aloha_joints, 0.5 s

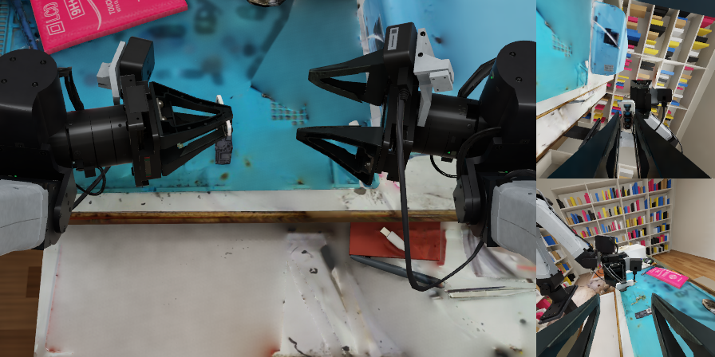R joints 0 93 34 48 -78 1, 318 -63 189, 19 98 -4, 96 -20 -19, 67. L joints -7 101 34 49 72 -85, 322 32 147, 19 -98 -9, 22 -5 98, 20. Camera -3 13 858, 35 -4 -94, -2 -100 3
[-0.114, 1.758, 0.595, 0.863, 1.250, -1.490, 0.20, 0.007, 1.631, 0.599, 0.846, -1.366, 0.010, 0.68]

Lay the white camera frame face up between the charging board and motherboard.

[-0.110, 1.458, 0.720, -0.067, 0.676, -0.942, 0.09, -0.104, 1.410, 0.526, 0.580, -1.248, 0.011, 0.69]
